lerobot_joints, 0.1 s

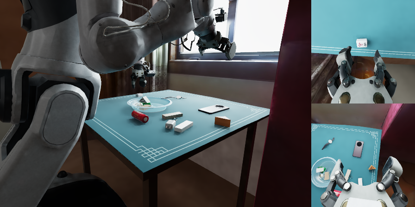R joints -89 -79 94 -127 -76 -3 65, 456 -248 266, 80 12 -58, 14 -99 -2, 121. L joints 14 -50 12 -63 47 -48 -36, 451 324 69, -1 -1 -100, -100 -9 1, 63. Camera -192 -656 259, 61 75 -25, 78 -63 0
{"right_j1.pos": -88.7, "right_j2.pos": -79.3, "right_j3.pos": 93.7, "right_j4.pos": -126.7, "right_j5.pos": -75.7, "right_j6.pos": -2.9, "right_j7.pos": 64.8, "right_grip.pos": 100, "left_j1.pos": 14.0, "left_j2.pos": -49.8, "left_j3.pos": 12.1, "left_j4.pos": -62.7, "left_j5.pos": 47.1, "left_j6.pos": -47.7, "left_j7.pos": -36.3, "left_grip.pos": 53}

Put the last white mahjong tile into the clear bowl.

{"right_j1.pos": -88.7, "right_j2.pos": -79.3, "right_j3.pos": 93.7, "right_j4.pos": -126.7, "right_j5.pos": -75.7, "right_j6.pos": -2.9, "right_j7.pos": 64.8, "right_grip.pos": 100, "left_j1.pos": 14.0, "left_j2.pos": -50.5, "left_j3.pos": 12.7, "left_j4.pos": -61.7, "left_j5.pos": 47.5, "left_j6.pos": -47.4, "left_j7.pos": -35.5, "left_grip.pos": 52}
